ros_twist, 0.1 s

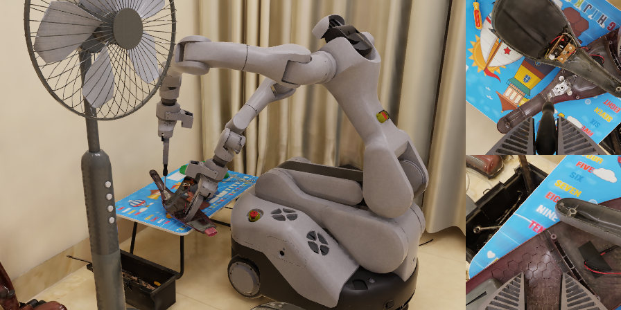R 434 267 23, 37 31 -88, 64 -76 0, 39. L 594 214 199, 19 -6 -98, -67 72 -17, 25. Camera -689 1515 875, 56 -76 -34, -81 -59 0

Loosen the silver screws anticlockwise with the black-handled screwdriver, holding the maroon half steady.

right_twist: {linear: {x: 0.000, y: 0.000, z: 0.000}, angular: {x: 0.00, y: 0.00, z: 0.00}}
right_gripper: {position: 0.040}
left_twist: {linear: {x: 0.000, y: 0.000, z: 0.000}, angular: {x: -0.20, y: 0.05, z: 1.42}}
left_gripper: {position: 0.000}
